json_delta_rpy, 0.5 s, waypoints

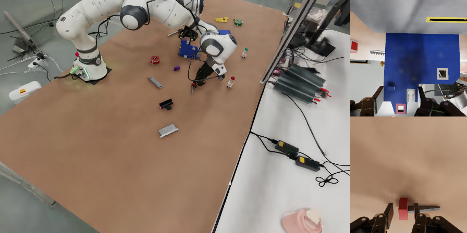R 600 -294 25, -36 -19 -91, 48 -88 0, 38. L 399 -48 117, 25 -94 -23, 97 26 -2, 55. Camera 859 -1163 863, -24 55 -80, 88 47 6

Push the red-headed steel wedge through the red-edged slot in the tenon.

{"right": {"position": {"x": -0.4, "y": 0.5, "z": -0.4}, "rotation": {"roll": 0.1, "pitch": 0.0, "yaw": -0.4}, "grip": 0.00}, "left": {"position": {"x": -0.2, "y": 0.2, "z": 0.0}, "rotation": {"roll": 0.0, "pitch": -0.1, "yaw": 0.1}, "grip": 0.17}}
